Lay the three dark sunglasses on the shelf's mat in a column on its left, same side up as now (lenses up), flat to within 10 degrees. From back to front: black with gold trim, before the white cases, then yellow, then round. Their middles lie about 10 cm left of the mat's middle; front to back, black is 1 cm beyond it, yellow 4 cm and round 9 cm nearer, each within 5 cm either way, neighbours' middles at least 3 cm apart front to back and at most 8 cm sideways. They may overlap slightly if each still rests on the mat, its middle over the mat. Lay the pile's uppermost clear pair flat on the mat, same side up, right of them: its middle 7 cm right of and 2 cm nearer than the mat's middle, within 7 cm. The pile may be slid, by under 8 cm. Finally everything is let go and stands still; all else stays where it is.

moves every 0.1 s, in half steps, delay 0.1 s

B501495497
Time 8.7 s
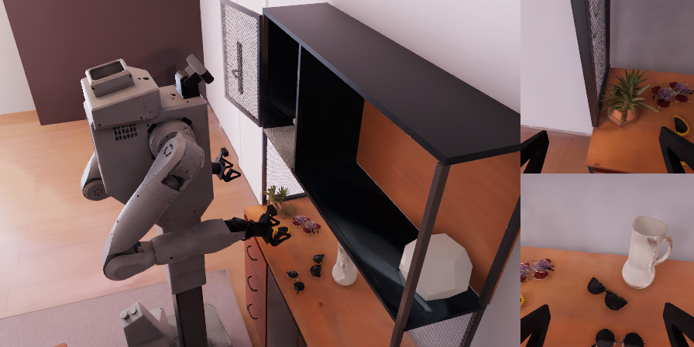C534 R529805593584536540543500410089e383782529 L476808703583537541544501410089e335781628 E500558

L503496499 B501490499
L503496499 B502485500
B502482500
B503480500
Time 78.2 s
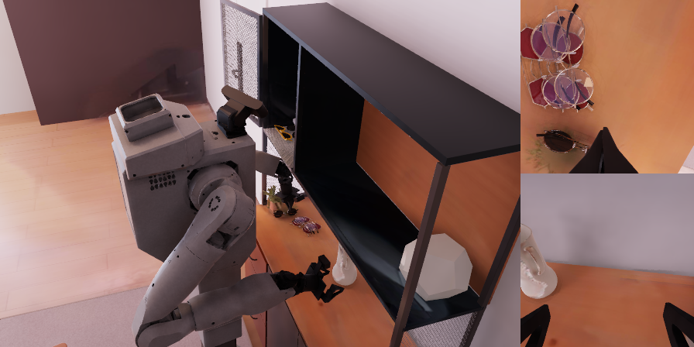C534 R571805525584536540543500410089e425782462 L540849679516598486421505439000e431755679 E517558

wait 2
L500500500500500500540
L500500500500500500540
L500500500500500500540
L500500500500500500540
L500500500500500500528
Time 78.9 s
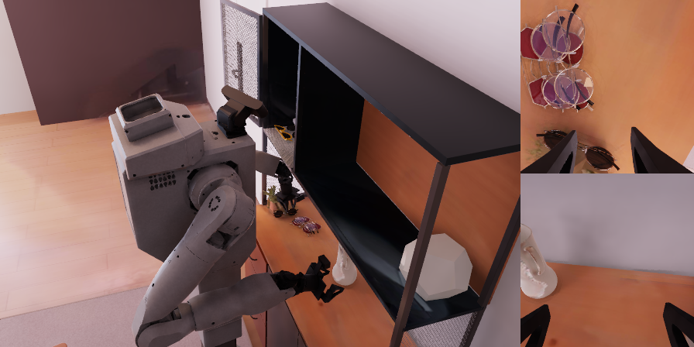C534 R571805525584536540543500410089e425782462 L540849679516598486421505439050e431755679 E517558

L500500500500500500513
hold
hold
hold
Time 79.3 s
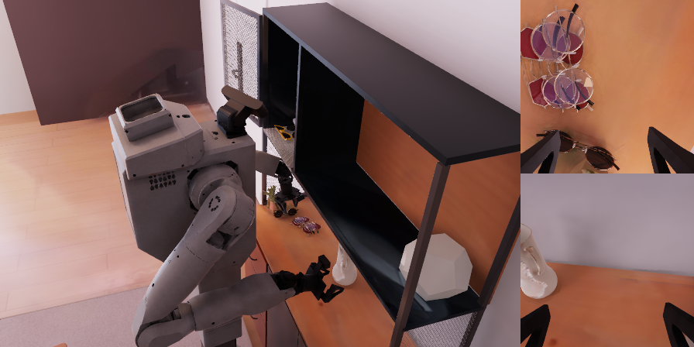C534 R571805525584536540543500410089e425782462 L540849679516598486421505439070e431755678 E517558

hold
L519514503501494499500
L537528504503488497500
L550542502501486496500
L558546490498488496500
L551550495500490497500
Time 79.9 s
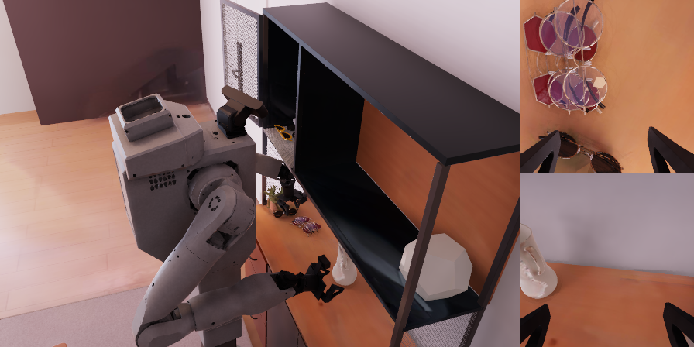C534 R571805525584536540543500410089e425782462 L544855681518598489425506434070e435759676 E517558

L542554498501492496500
L527552500
L515550498
L508538497
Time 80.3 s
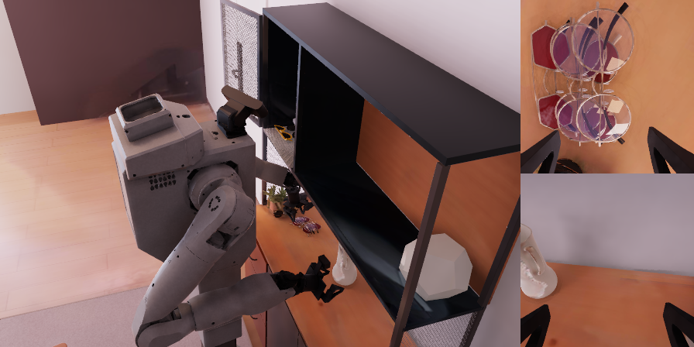C534 R571805525584536540543500410089e425782462 L551864682520597490429508430070e443766671 E517558

L508528497
L506514497500498500495
L507504495500498500495
L506500497500500500492
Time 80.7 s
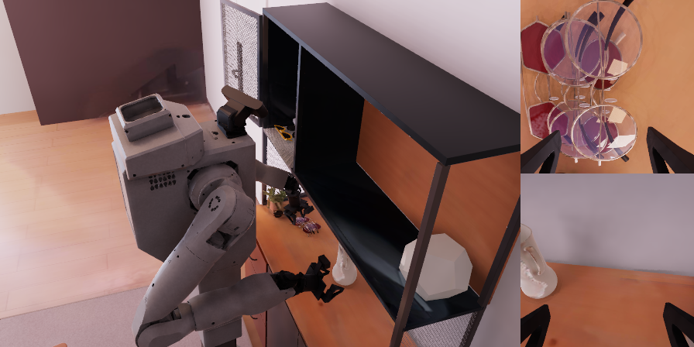C534 R571805525584536540543500410089e425782462 L552869682520597490429508430067e445768669 E517558

L506500497501500499492
L506500497501500499492
L504500496500500500492
L503502497500500500492
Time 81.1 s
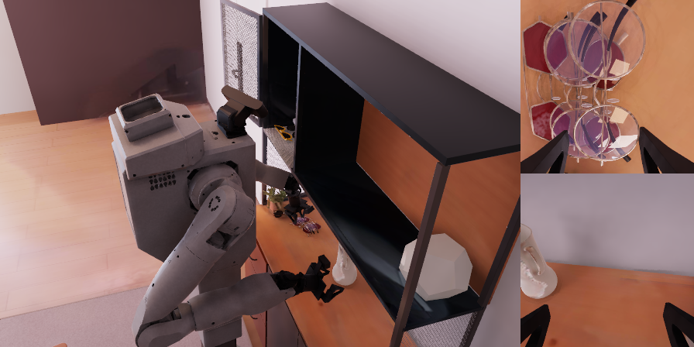C534 R571805525584536540543500410089e425782462 L552869682521597491430508430055e445768669 E517558

L503500497500500500492
L501500499500500500492
L500500500500500500492
L500500500500500500495
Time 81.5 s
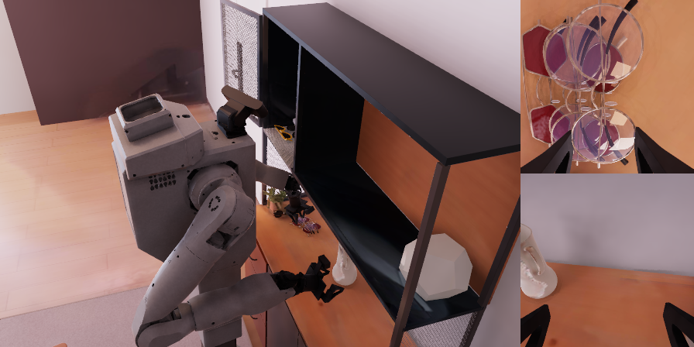C534 R571805525584536540543500410089e425782462 L552869681521597490429508430048e445768669 E517558

L500500500500500500495
L499480501499500501506
L499458499497500503500
L500430500492502506500
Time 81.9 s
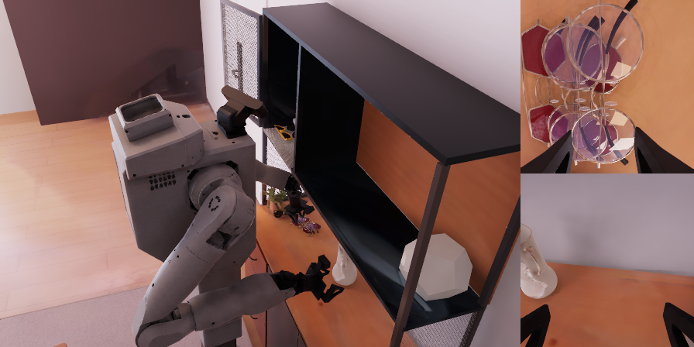C534 R571805525584536540543500410089e425782462 L552868680519598490429507430048e445767669 E517558

L498412511491500510500
L502436521496498504500
L505470518e495494506
L497498506e493506496
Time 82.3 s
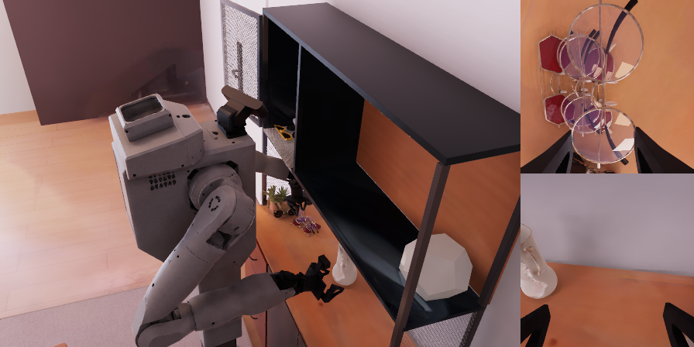C534 R571805525584536540543500410089e425782462 L553854681516598485429501430048e445763673 E517558

L487512494
L489512488
L497504494
hold
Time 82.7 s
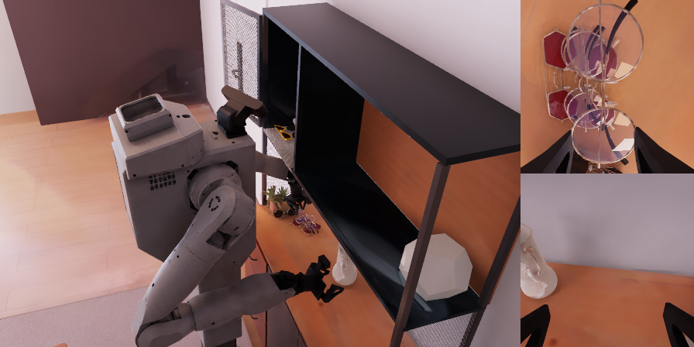C534 R571805525584536540543500410089e425782462 L552855682515598486429501430048e444763673 E517558

hold
hold
L477490490500504500500
L455480481500508500500
L435474476501510501500
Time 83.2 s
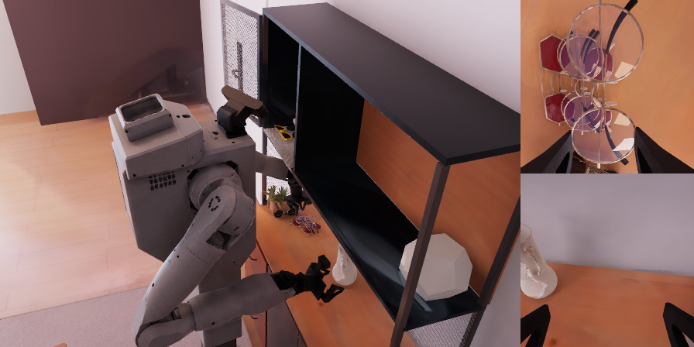C534 R571805525584536540543500410089e425782462 L551854678515598485427501431048e442762673 E517558

L426472487503510503500
L427470488504510501500
L431468486503510500500
L434468481503510500500
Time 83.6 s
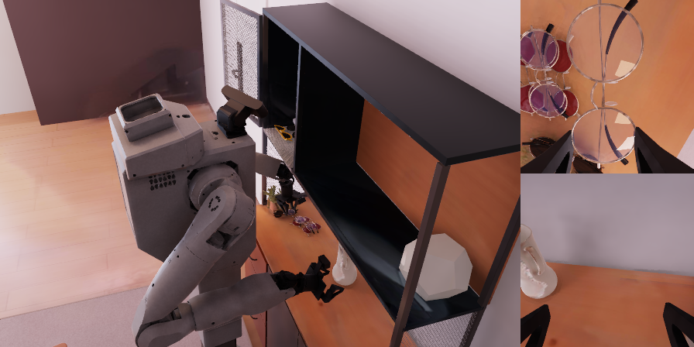C534 R571805525584536540543500410089e425782462 L538849673513598484422501437048e430756677 E517558

L433468482501508501500
L430460479503510503500
L425452478503512503500
L421434474503514503500
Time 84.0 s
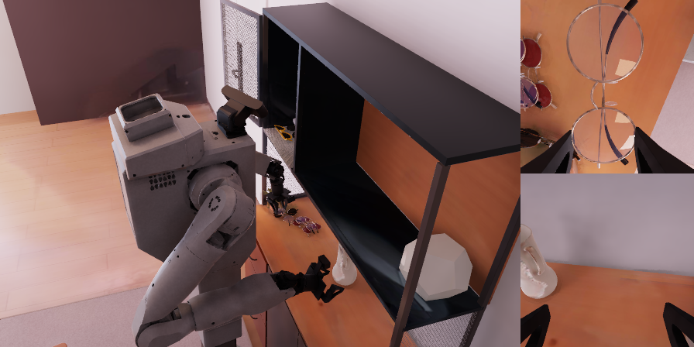C534 R571805525584536540543500410089e425782462 L526842667512598484418500443048e419747681 E517558

L417422473503514503500
L424406477503514503500
L435396482502514504500
L453386487502514504500
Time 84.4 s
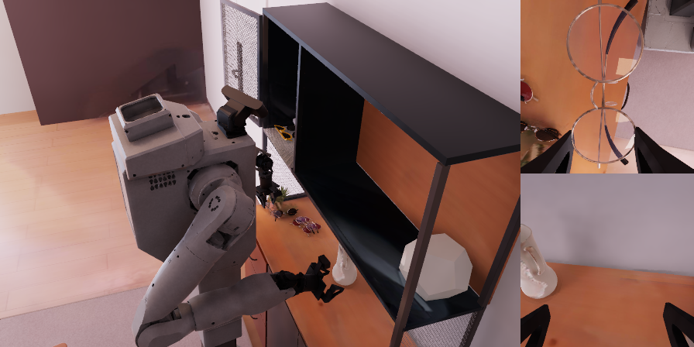C534 R571805525584536540543500410089e425782462 L512827660509598482412499452048e409731685 E517558

L468382490502514504500
L487376496503512503500
L496374502503510503500
L504374504501508501500
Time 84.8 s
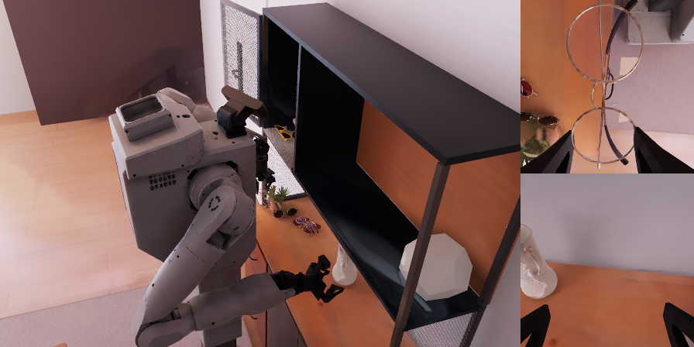C534 R571805525584536540543500410089e425782462 L506804657503598481408495460048e404716688 E517558

L510374507500508500500
L518376510501508499500
L523378513501508496500
L532380515500506494500
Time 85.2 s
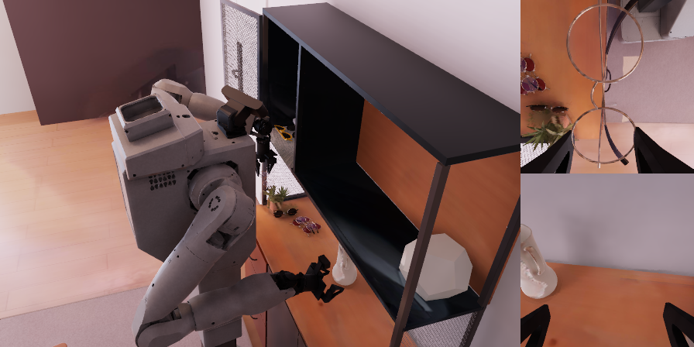C534 R571805525584536540543500410089e425782462 L508780658501598481406494465048e403708689 E517558

L536382519498504493500
L549396526498502490500
L558412531498500487500
L564438528497500489500
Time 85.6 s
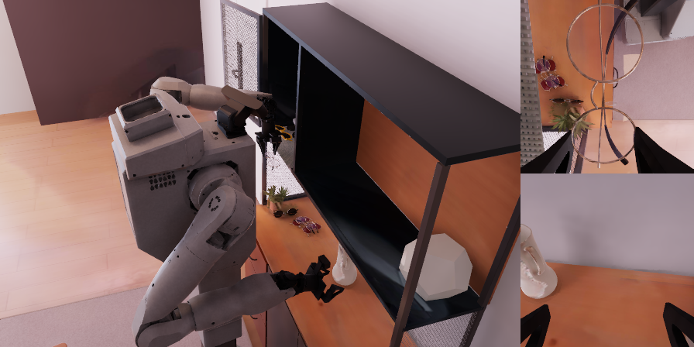C534 R571805525584536540543500410089e425782462 L515758662504598479405497468048e406707690 E517558

L562454529498498490500e554568506
L545476519501498493500e538550502
L544488520e544550502
L549494526499498499500
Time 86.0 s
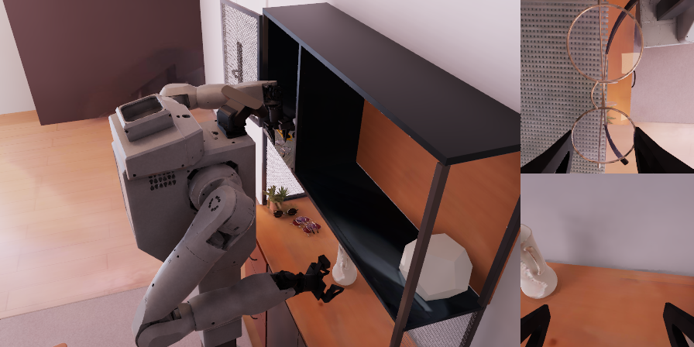C534 R571805525584536540543500410089e425782462 L525749667510597480406503467048e414715691 E517558

L568482535498496496500
L571472537500494494500
L570482536501494499500e574518505
L568492535500496503500e573502506
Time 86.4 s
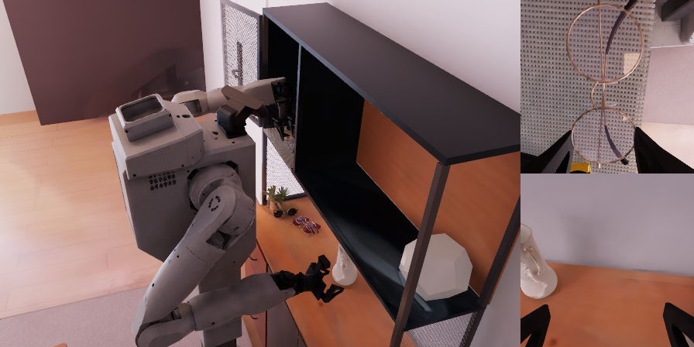C534 R571805525584536540543500410089e425782462 L536747674510597480407502464048e426723691 E517558

L554512533e555496504
L548520530503498500500e543496504
L534518522
L513520509
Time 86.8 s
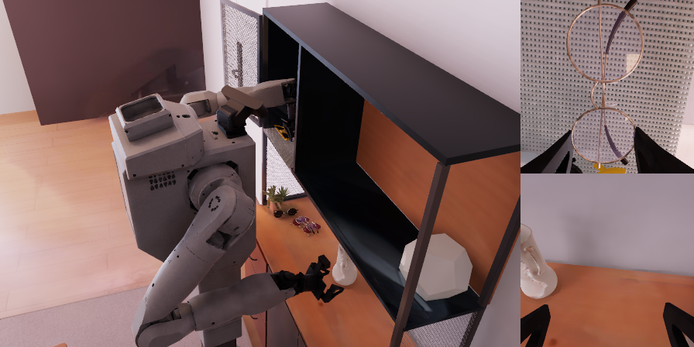C534 R571805525584536540543500410089e425782462 L544752679508598480408500462048e434724692 E517557

L504526501
L503528500e494484503
L500524500e493478505
L499512504
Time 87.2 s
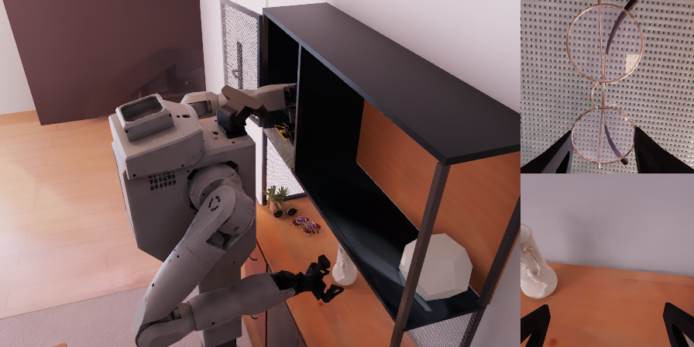C534 R571805525584536540543500410089e425782462 L545758678507598480407499463048e434724692 E517557

L501494514
L499506507
L499514504
L499514504e497484503
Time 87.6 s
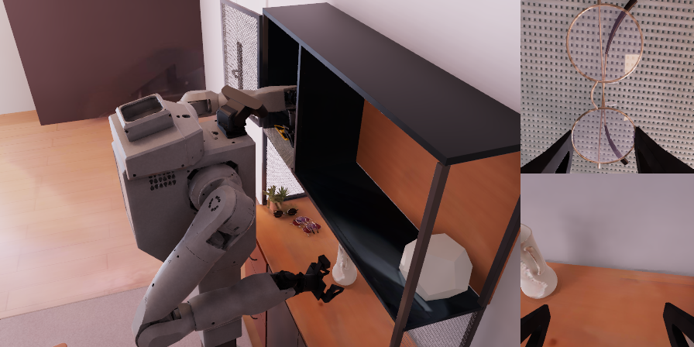C534 R571805525584536540543500410089e425782462 L545759678509598481407501463048e434722692 E517557

L497508503500498503517e497482503
L497500506501498501517
L500496506500500500512
L500498503
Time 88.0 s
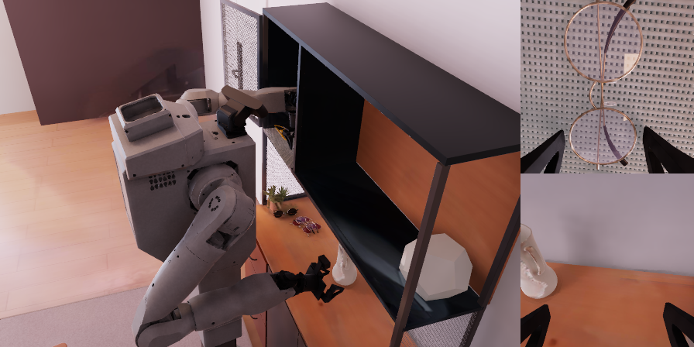C534 R571805525584536540543500410089e425782462 L545761678508598480407500463063e434721693 E517557

L499498504
L499498504
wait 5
L500476500
L500452500
L480438498506504497500
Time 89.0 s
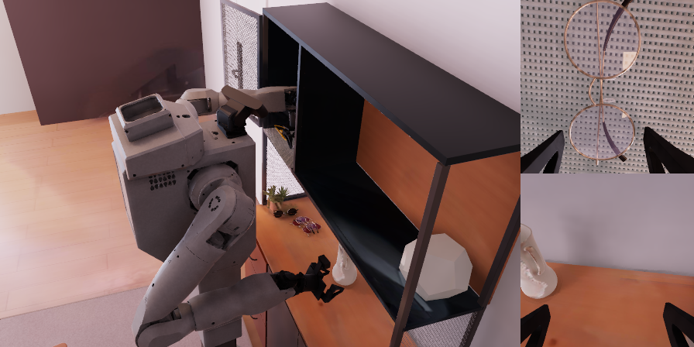C534 R571805525584536540543500410089e425782462 L545759678507598480407499463064e433720693 E517557

L462432498512508492500
L436458496518512495500
L425482497518516498500
L422502494521518500500
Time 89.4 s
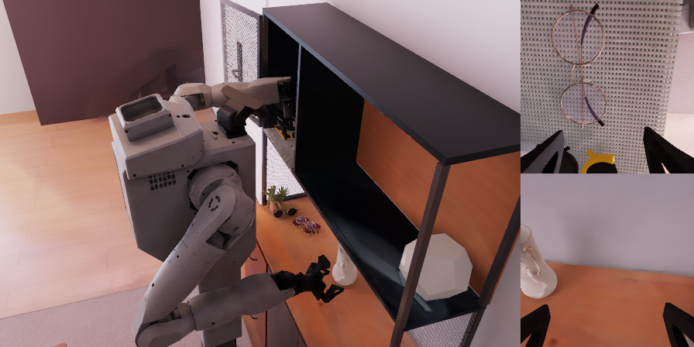C534 R571805525584536540543500410089e425782462 L537748677510599487405505469064e426714693 E517557

L422512494523520502500
L423520493523522504500
L423524490523522507500
L427530491527524509500
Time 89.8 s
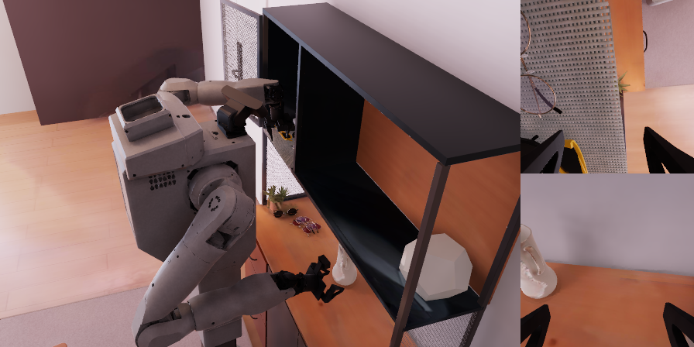C534 R571805525584536540543500410089e425782462 L523749676508600501402508485064e413708691 E517557

L431534489529528510500
L440538489527528511500
L448542488526528513500
L461548489526528513500
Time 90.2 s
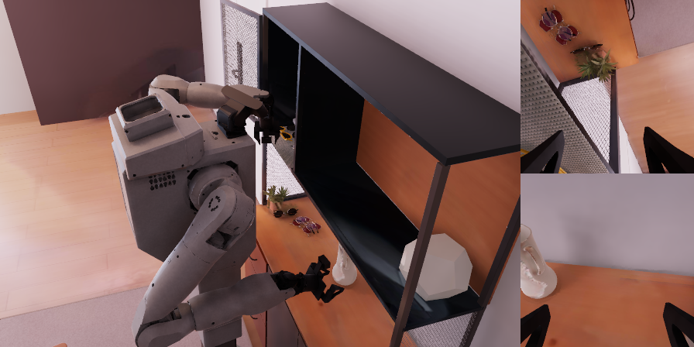C534 R571805525584536540543500410089e425782462 L511755675504598520400503504064e404704689 E517557

L467552489526528513500
L473556489525528514500
L478558488525528514500
L488560489526528513500
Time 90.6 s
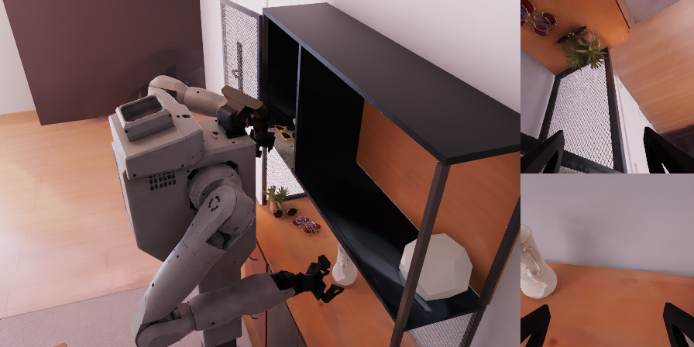C534 R571805525584536540543500410089e425782462 L505764675501592539403492522064e402705689 E517557

L495564485525530514500
L499568483523532513500
L503568484523530513500
L506568487525530511500
